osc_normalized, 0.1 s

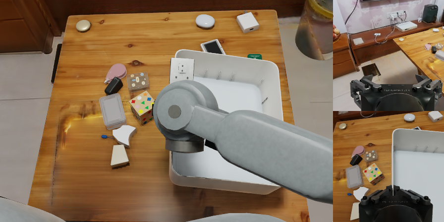R 418 -151 144, 50 13 -86, 3 -99 -13, 3. L 308 460 245, 77 -31 -56, -38 -93 -1, 102. Camera 6 -215 863, 49 9 -86, 6 -100 -7

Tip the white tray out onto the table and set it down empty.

[-0.002, -0.028, -0.096, -0.073, 0.003, 0.009, 1.00, 0.000, 0.000, 0.000, 0.000, 0.000, 0.000, -1.00]
